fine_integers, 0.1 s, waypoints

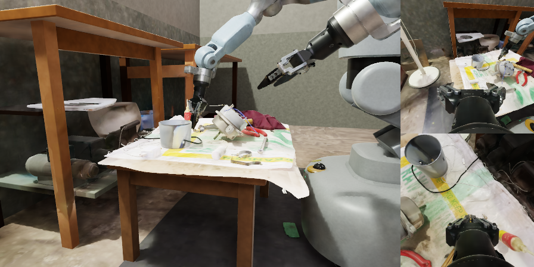R 619 -83 23, 13 22 -97, 86 -50 0, 7. L 291 324 204, 77 -23 -59, -27 -96 3, 104. Camera 237 983 230, 31 -93 -20, -95 -31 -1
61867,-8324,2306,-25968,-14899,-3427,659,29125,32443,20419,26564,-3424,13377,10360

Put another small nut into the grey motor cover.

60315,-670,9787,-26307,-13429,-5258,0,29125,32443,20420,26564,-3424,13377,10360
